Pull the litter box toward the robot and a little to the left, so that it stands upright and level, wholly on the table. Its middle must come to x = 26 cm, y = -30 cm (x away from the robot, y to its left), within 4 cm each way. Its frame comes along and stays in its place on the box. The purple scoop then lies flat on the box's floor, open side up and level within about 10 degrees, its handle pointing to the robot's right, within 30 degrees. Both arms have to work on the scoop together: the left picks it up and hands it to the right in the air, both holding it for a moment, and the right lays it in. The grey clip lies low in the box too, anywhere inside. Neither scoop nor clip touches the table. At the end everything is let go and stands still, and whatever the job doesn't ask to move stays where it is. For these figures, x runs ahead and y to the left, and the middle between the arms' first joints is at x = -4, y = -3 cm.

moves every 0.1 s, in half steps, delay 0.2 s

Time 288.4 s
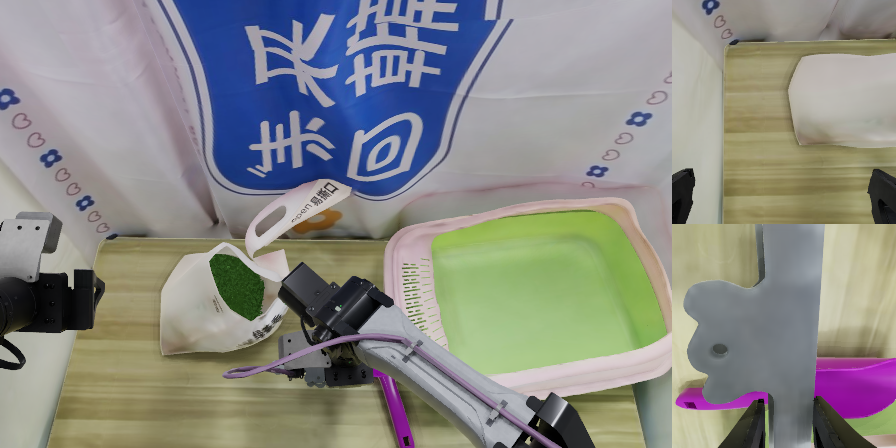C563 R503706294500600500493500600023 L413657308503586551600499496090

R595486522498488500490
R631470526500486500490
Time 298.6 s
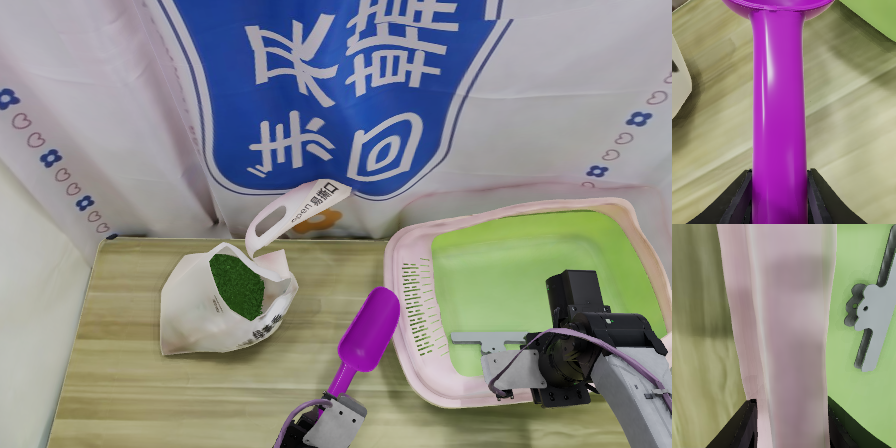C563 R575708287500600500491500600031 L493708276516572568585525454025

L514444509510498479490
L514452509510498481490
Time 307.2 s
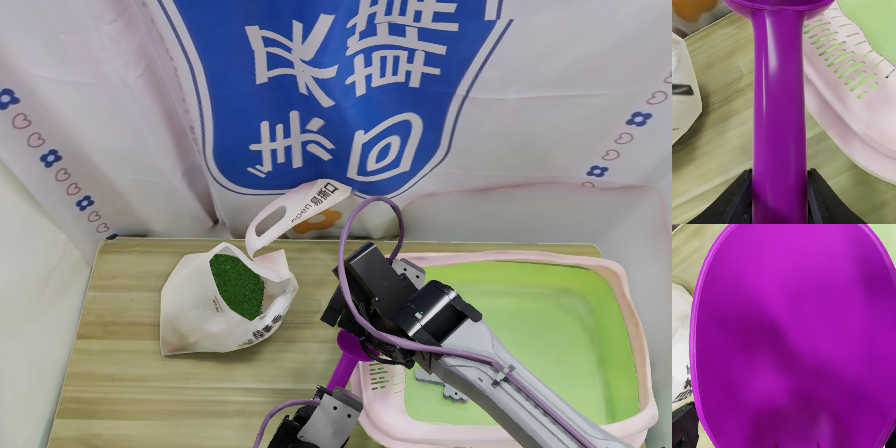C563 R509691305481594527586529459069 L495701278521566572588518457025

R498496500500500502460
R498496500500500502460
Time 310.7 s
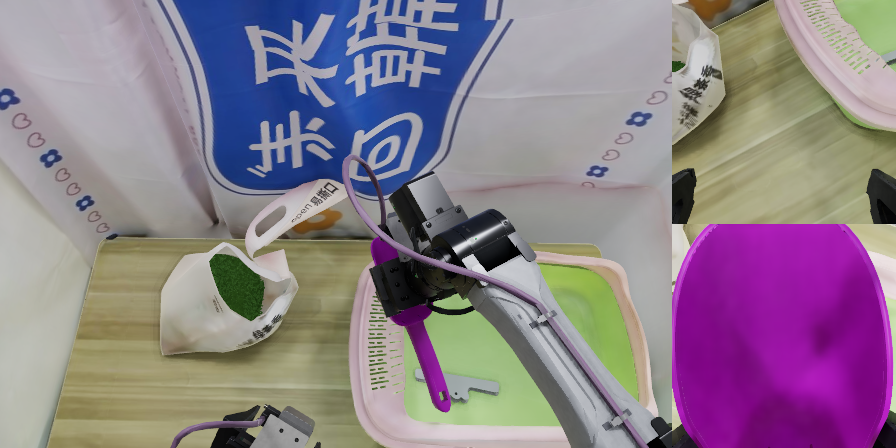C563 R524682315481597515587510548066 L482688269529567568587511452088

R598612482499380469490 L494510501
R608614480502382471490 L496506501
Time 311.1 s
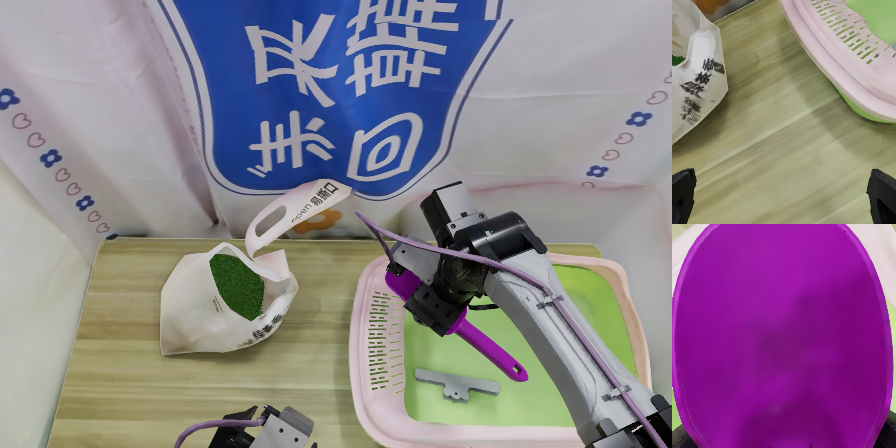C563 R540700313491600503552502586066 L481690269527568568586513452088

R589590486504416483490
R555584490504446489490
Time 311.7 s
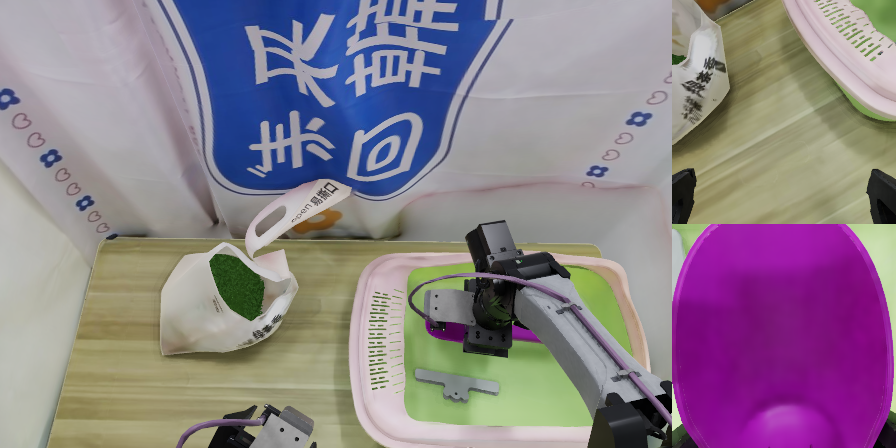C563 R557718311499600505512495599066 L481690269527569568586514452088

R505564474487496497490
R506554470485498497490
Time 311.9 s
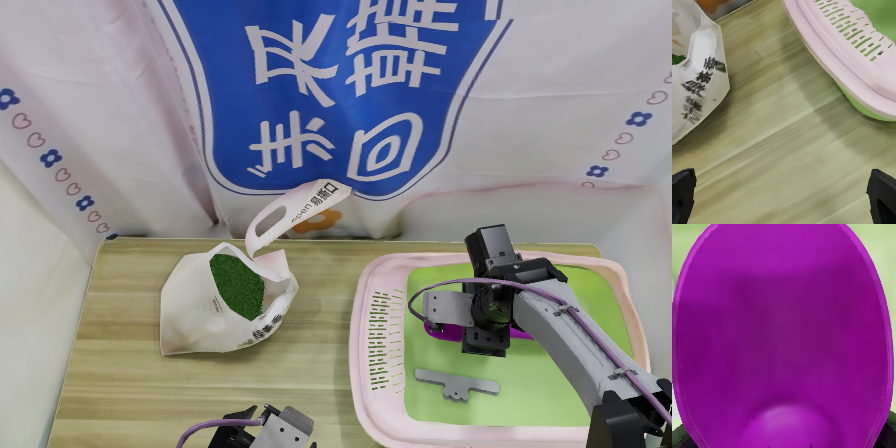C563 R557722312499600506511494599066 L481690269527569568586514452088

R505548468485498497490
R506538470485498497490
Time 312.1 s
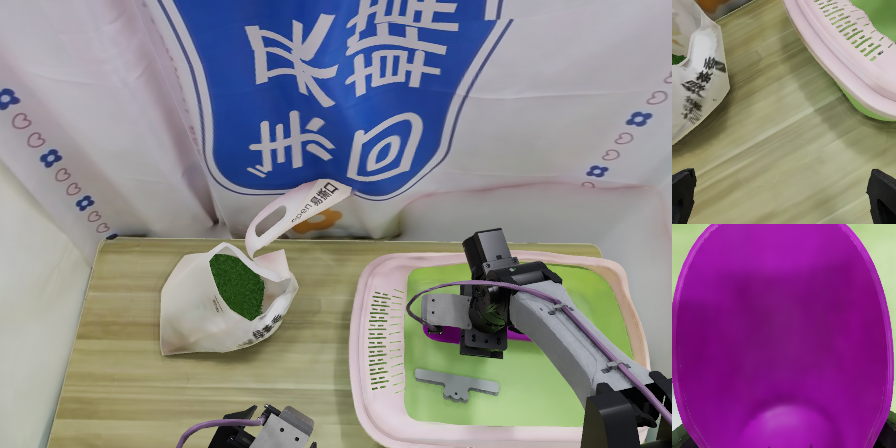C563 R557724311499600506511494599066 L481690269527569568586514452088

R505534468485498497490
R505530468485498497490
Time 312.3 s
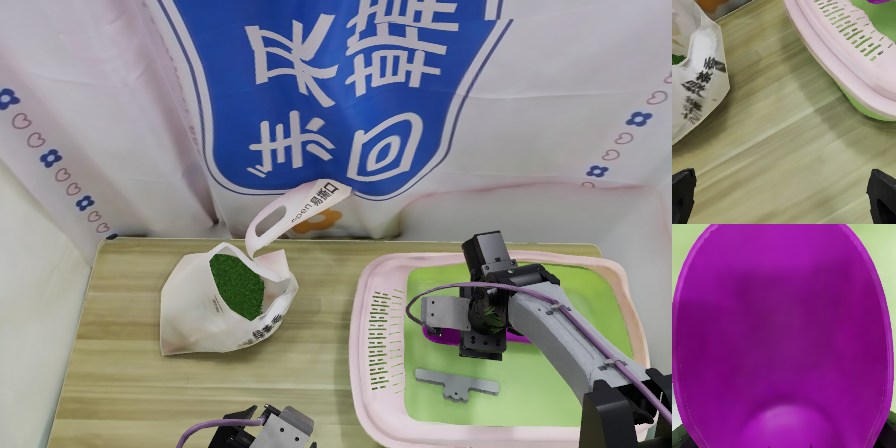C563 R557725311499600506511495599066 L481690269527569568586514452088

R505528468485498497490
R505528468485498497490
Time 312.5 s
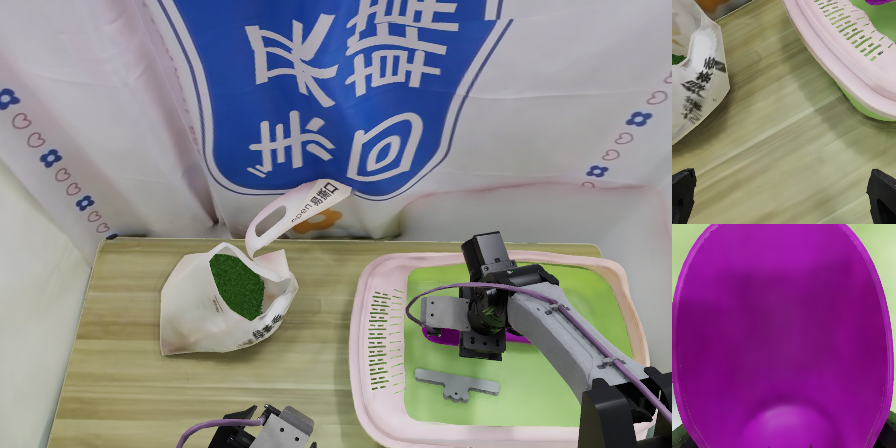C563 R557725311499600506511494599066 L481690269527569568586514452088

R505528468485498497490
R506524470487498497490
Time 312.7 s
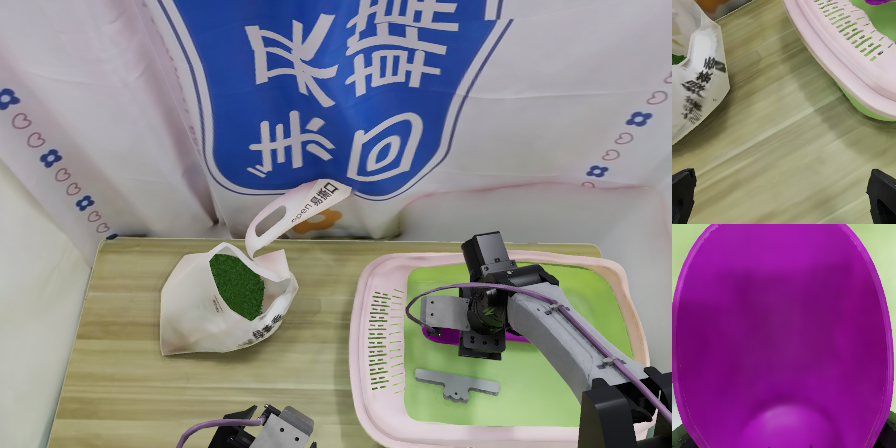C563 R557725311499600506511494599066 L481690269527569568586514452088

R503514479489498498490
R501504487494498499490
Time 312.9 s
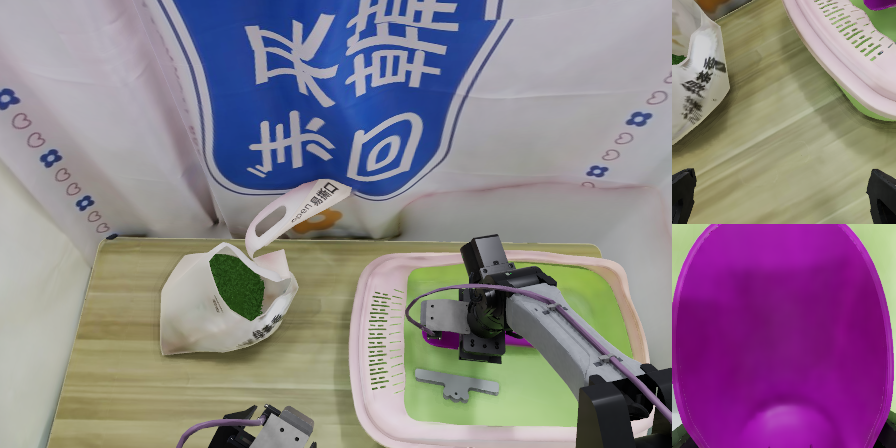C563 R557728309499600502510498599066 L481690269527569568586514452088

R499502494
R499500496
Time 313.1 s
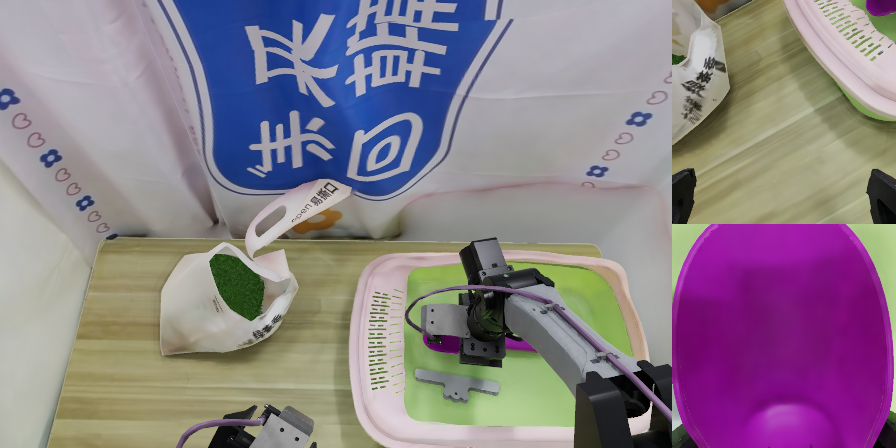C563 R558728308500600501510499600066 L481690269527569568586514452088

hold
hold
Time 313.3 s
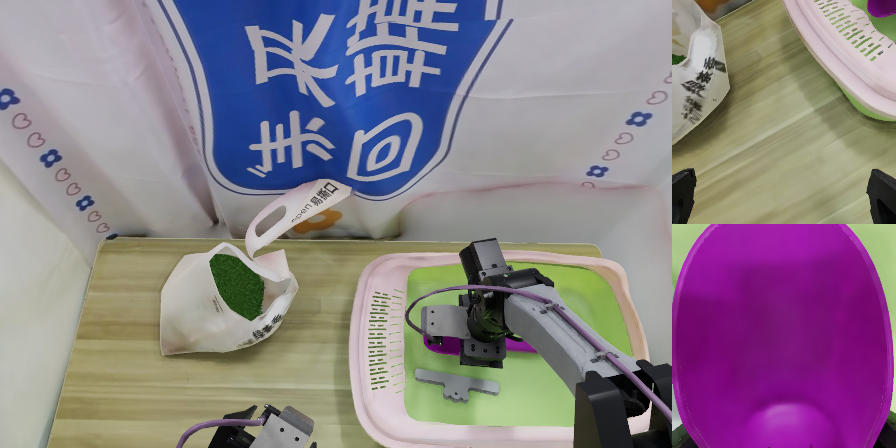C563 R558728308500600500510500600066 L481690269527569568586514452088

R498500498498500500518
R498500498498500500518
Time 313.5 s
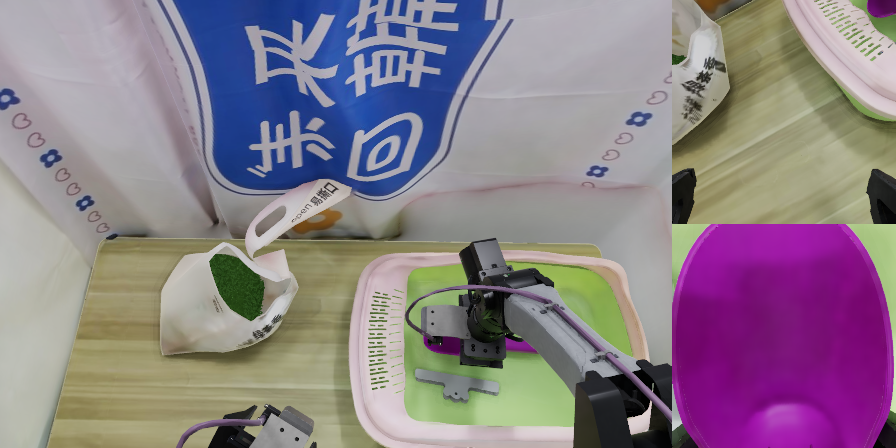C563 R558728308500600500509500600066 L481690269527569568586514452088

R498500498498500500517
R497496505
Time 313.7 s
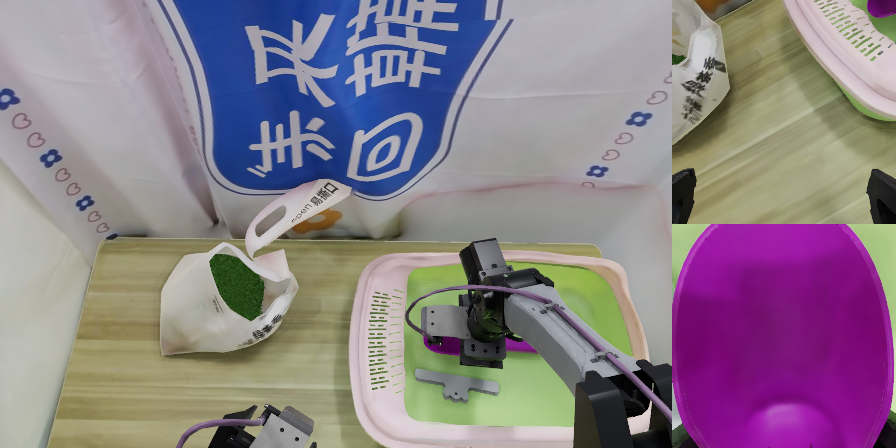C563 R558729307501600499509501600082 L481690269527569568586514452088

R496494509
R496494509
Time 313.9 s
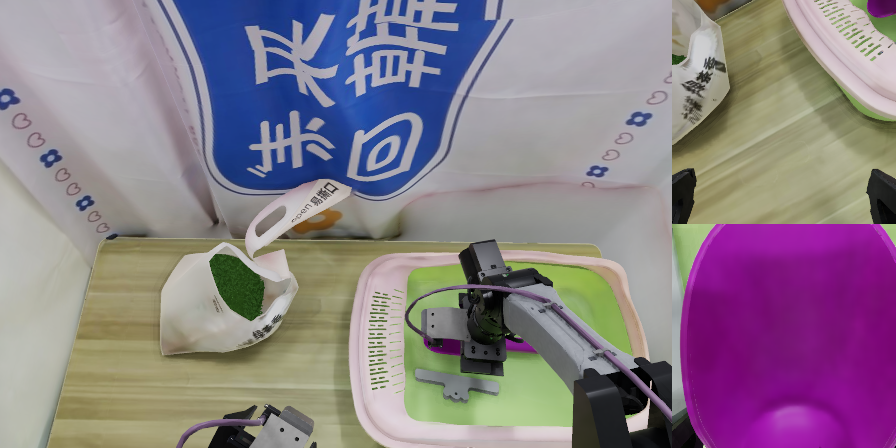C563 R558729306501600498509502600083 L481690269527569568586514452088

R499472496500500500500
R502450481493500497500
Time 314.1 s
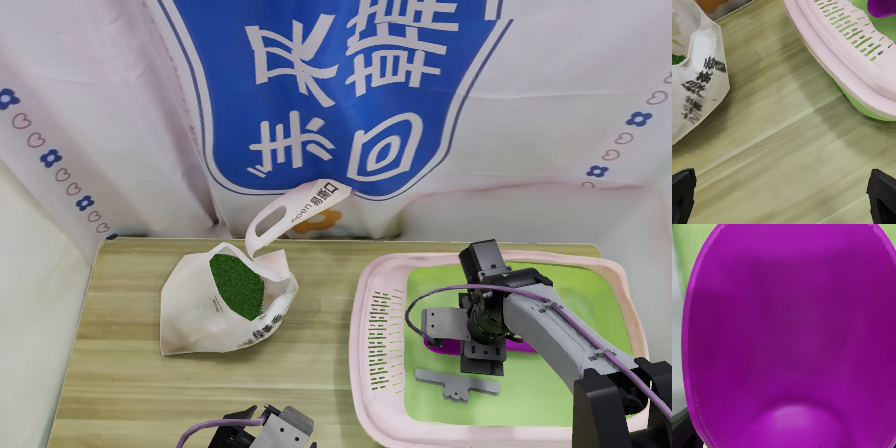C563 R558729307501600498509502600083 L481690269527569568586514452088

R508412482
R511378485500498498500
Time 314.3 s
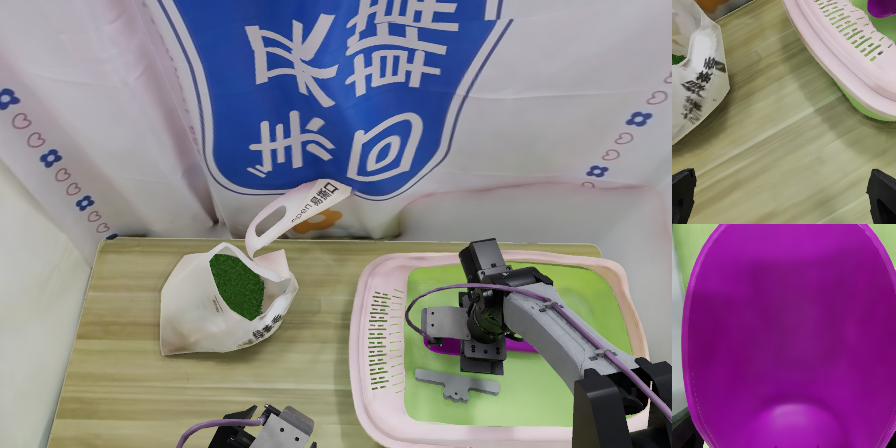C563 R558728306501600496509504599083 L481690269527569568586514452088

R526358486510498500500
R543356480516498498500
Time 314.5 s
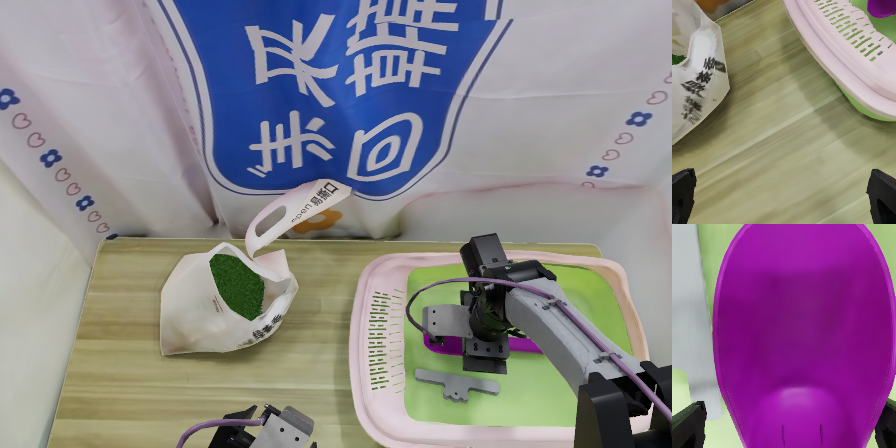C563 R558717307501600497509503600083 L481690269527568568586514452088

R552368474518500496506
R554378478518502496506
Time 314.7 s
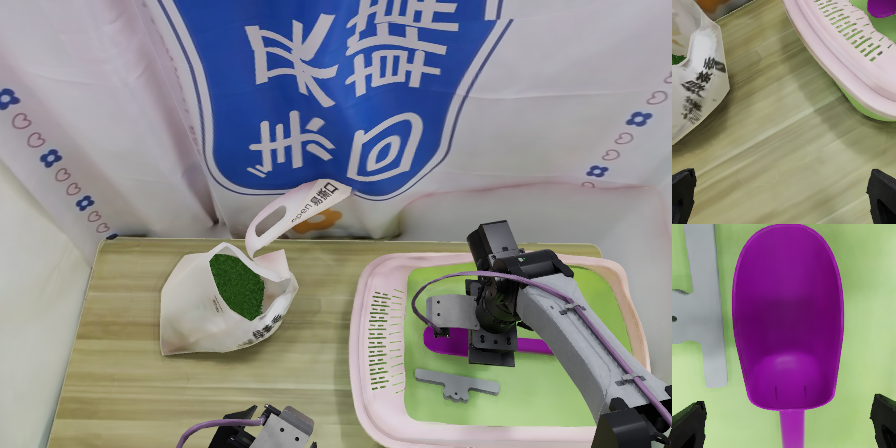C563 R559709307500600501508499600083 L481690269527568568586514452088

R544404488518502496505
R534424497516502497500
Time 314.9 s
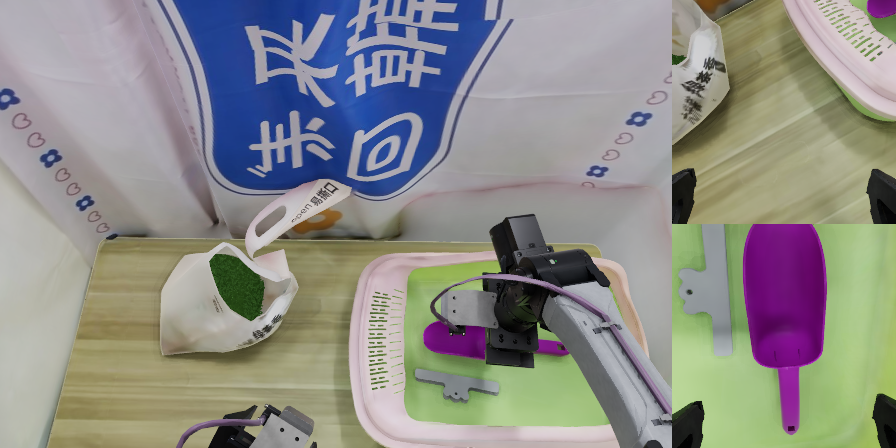C563 R563699305499600507509493599088 L481690269527568568586514452088

R524456499509500496500
R516476498507500494500
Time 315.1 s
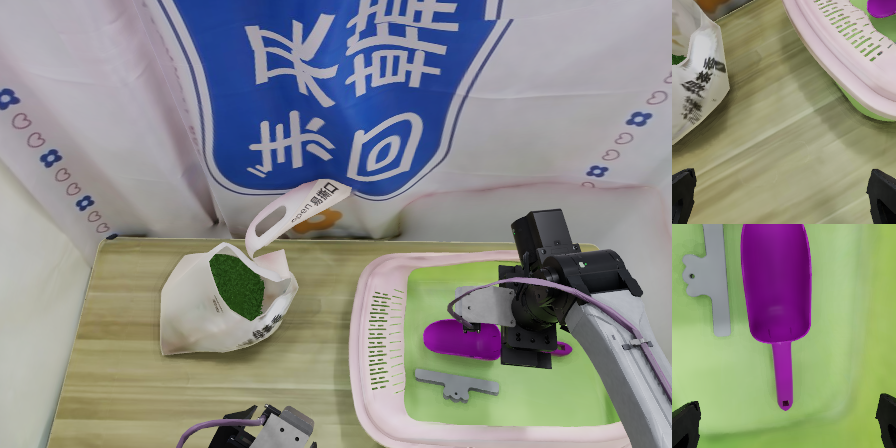C563 R565692305499599511510489599089 L481690269527568568586514452088

R514486497505500495500
R512488499505502495500
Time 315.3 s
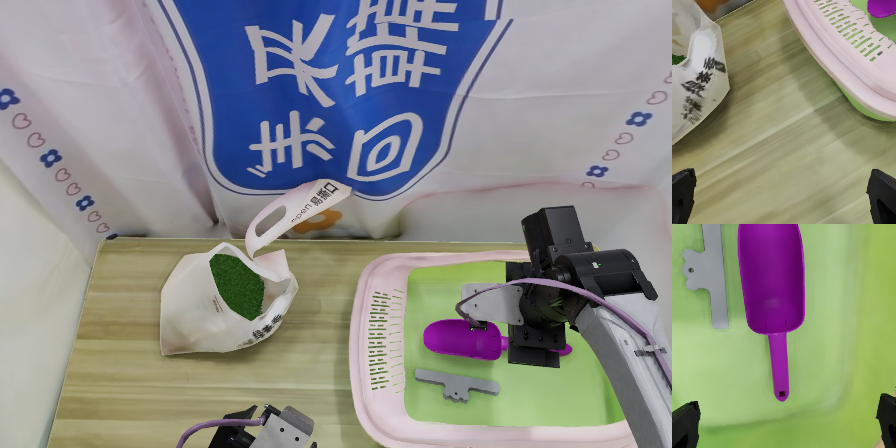C563 R566691305499599511510489599089 L481690269527568568586514452088

R512488499505502497500
R511486502507502496500
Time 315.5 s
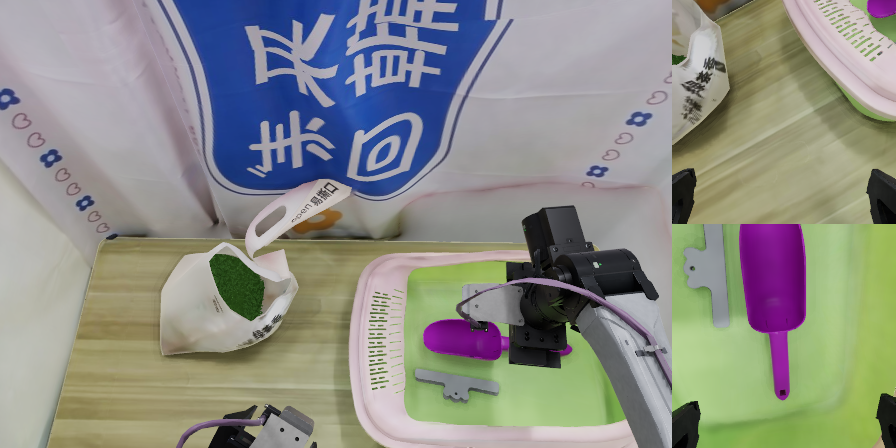C563 R566691305500599511509489599089 L481690269527568568586514452088

R511488502507502496500
R506490501
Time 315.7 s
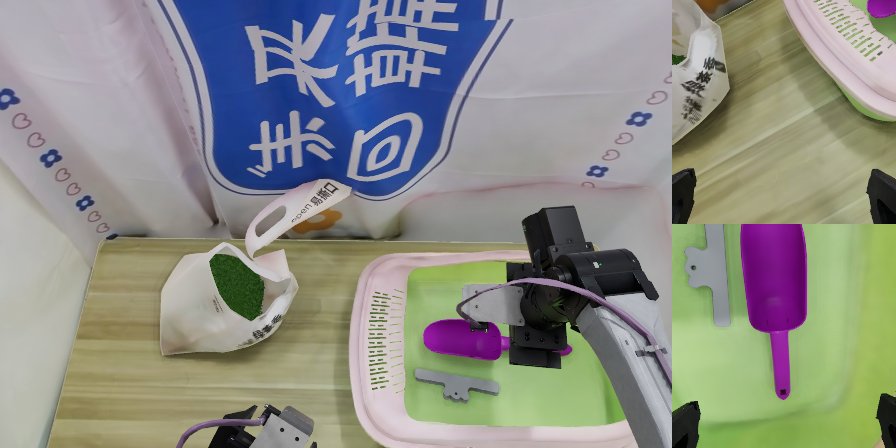C563 R566690305500599512510488599089 L481690269527568568586514452088

R504498501
hold
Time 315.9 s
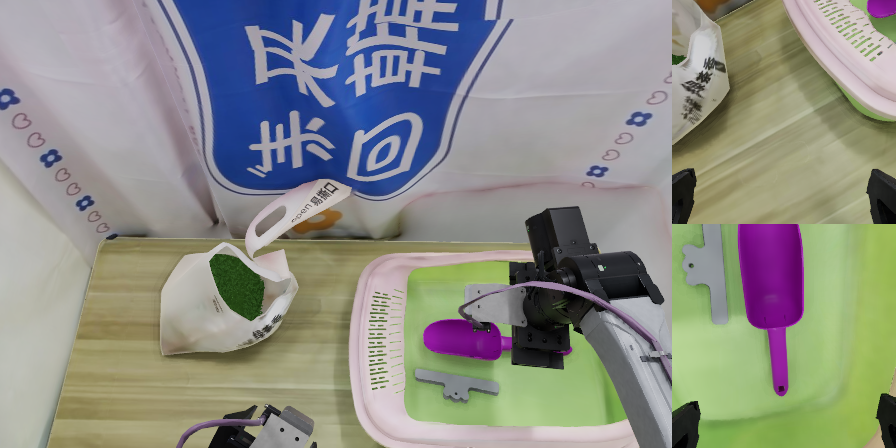C563 R567689305500599513510487599089 L481690269527568568586514452088

R500506500
R500506498
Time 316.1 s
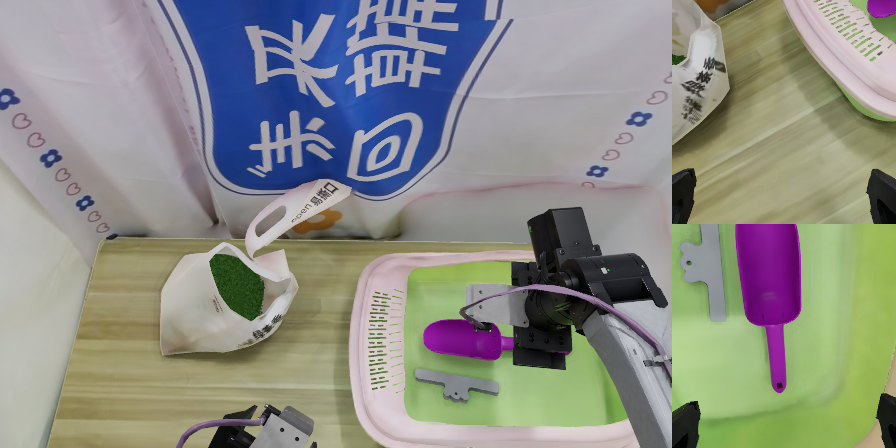C563 R567689305501599514510486599089 L481690269527568568586514452088

R500506498
R500504498
hold
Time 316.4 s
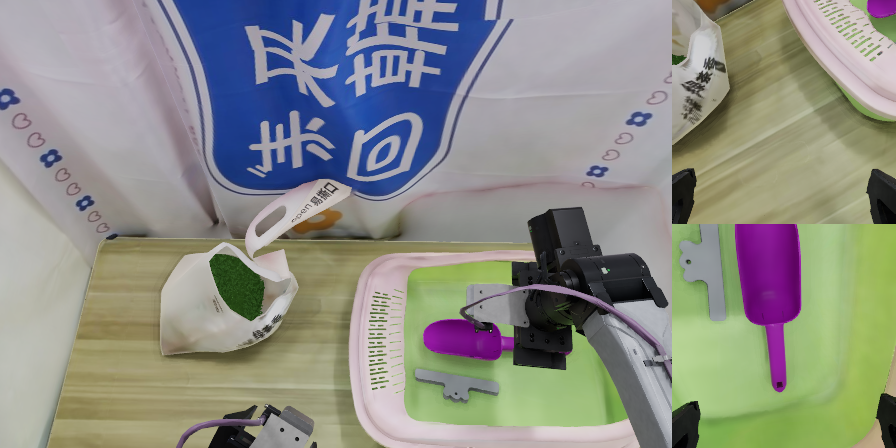C563 R567689305501599513510487599089 L481690269527568568586514452088

hold
hold
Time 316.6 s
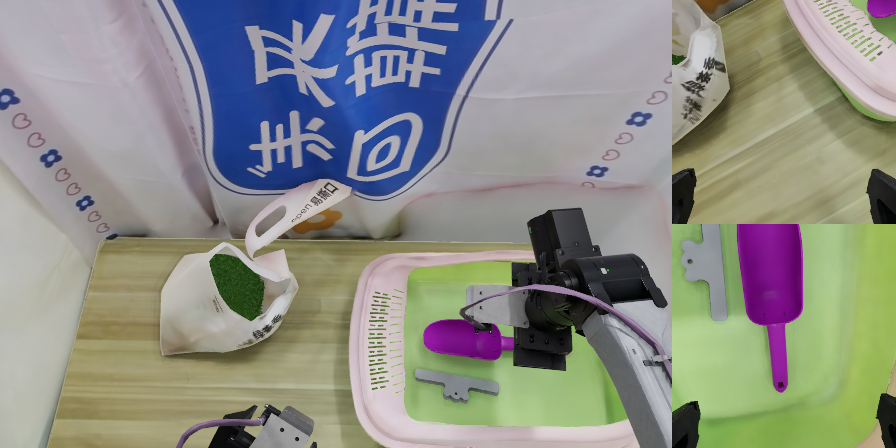C563 R567689304501599513510487599089 L481690269527568568586514452088

hold
hold
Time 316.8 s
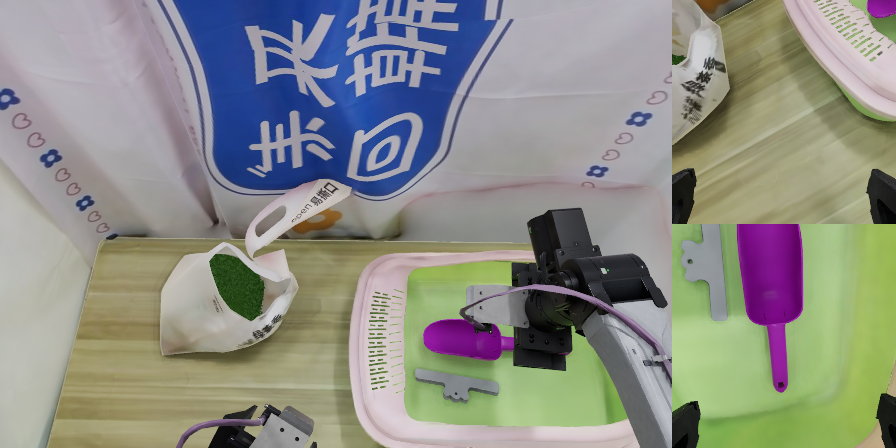C563 R567689304501599513510487599089 L481690269527568568586514452088

hold
hold
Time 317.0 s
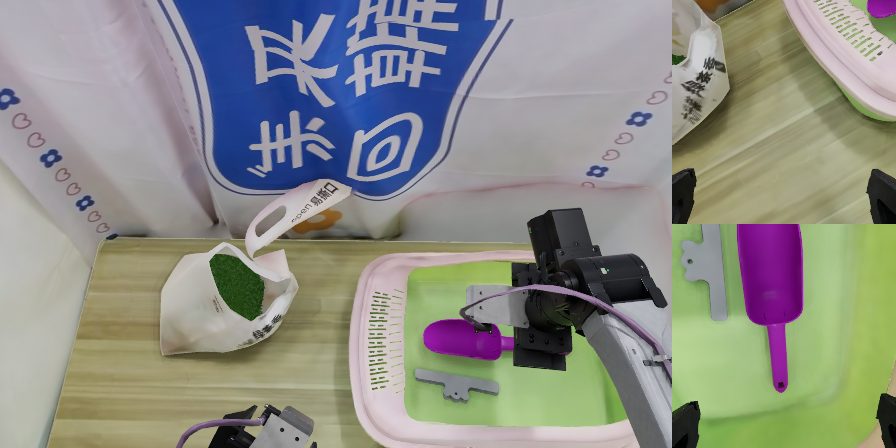C563 R567689304501599513510487599089 L481690269527568568586514452088

hold
hold
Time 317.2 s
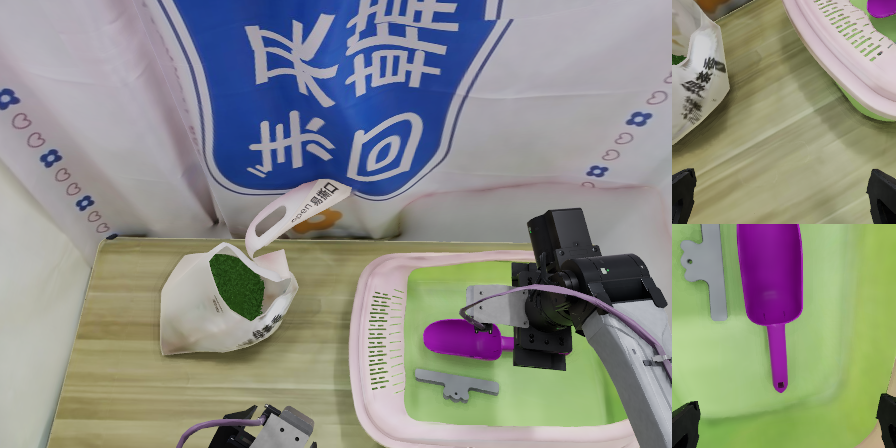C563 R567689305501599513510487599089 L481690269527568568586514452088

hold
hold
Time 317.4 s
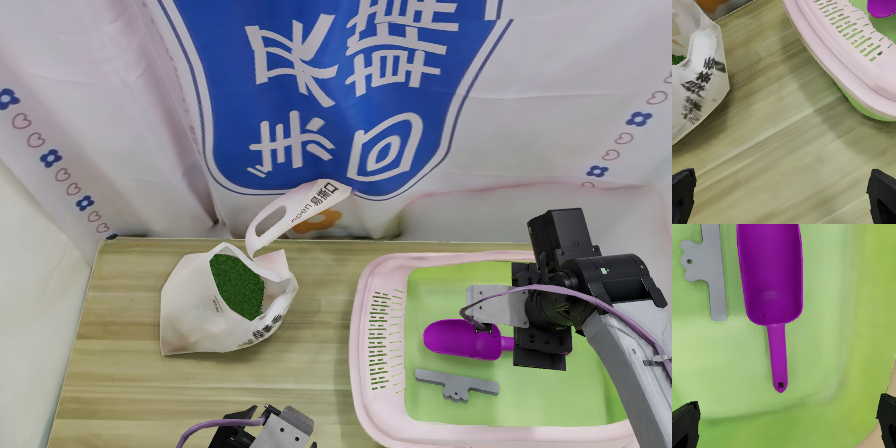C563 R567689305501599513510487599089 L481690269527568568586514452088

hold
hold
